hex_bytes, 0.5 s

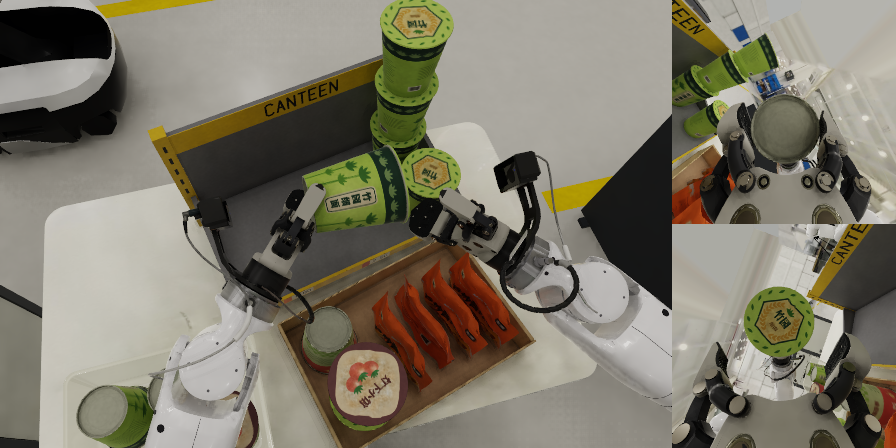R 116 551 316, -86 -24 45, -10 94 33, 125. L -27 535 318, 50 -30 81, 12 -91 -41, 84. Camera 897, 0 89 46, 100 0 0

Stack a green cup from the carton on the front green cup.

7EE8029A28008008000018017F77FF800800800AAB
